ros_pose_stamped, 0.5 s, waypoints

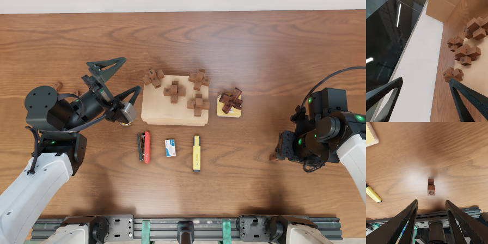R 205 -280 104, -7 2 -100, -25 -97 0, 52. L 377 136 236, 68 -73 -11, -35 -20 -91, 90. Camera 145 4 705, 25 1 -97, 0 -100 -1
right_pose: {position: {x: 0.2047, y: -0.2797, z: 0.1036}, orientation: {x: -0.991, y: 0.128, z: 0.034, w: 0.006}}
right_gripper: {position: 0.0522}
left_pose: {position: {x: 0.3775, y: 0.1360, z: 0.2357}, orientation: {x: -0.407, y: 0.623, z: -0.658, w: 0.116}}
left_gripper: {position: 0.0896}

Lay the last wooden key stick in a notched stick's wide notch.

right_pose: {position: {x: 0.2003, y: -0.2788, z: 0.1093}, orientation: {x: -0.992, y: 0.127, z: 0.006, w: 0.002}}
right_gripper: {position: 0.0524}
left_pose: {position: {x: 0.4461, y: 0.1968, z: 0.2170}, orientation: {x: -0.673, y: 0.450, z: -0.587, w: 0.018}}
left_gripper: {position: 0.0901}
